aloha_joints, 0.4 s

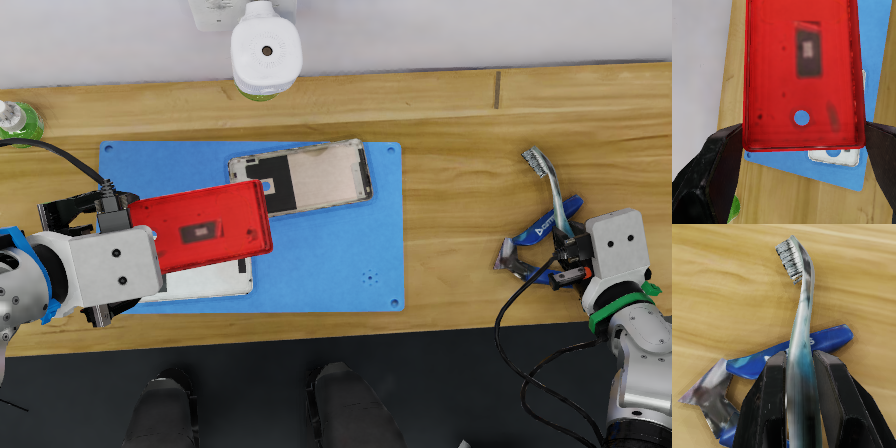R joints -6 -33 -10 28 13 12 35, 288 -290 40, 74 22 -63, 30 -95 1, 15. L joints -21 68 -15 -39 -9 42 -51, 248 135 188, 39 -49 -78, -92 -20 -33, 65. Camera 144 9 864, 18 -6 -98, 1 -100 6
[-0.364, 1.178, -0.255, -0.686, -0.163, 0.727, -0.899, 0.81, -0.110, -0.571, -0.175, 0.480, 0.223, 0.210, 0.612, 0.19]

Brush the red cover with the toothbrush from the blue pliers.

[-0.530, 1.126, -0.316, -0.451, -0.278, 0.729, -1.097, 0.29, 0.107, -0.613, -0.192, -0.039, 0.224, 0.298, 0.542, 0.00]
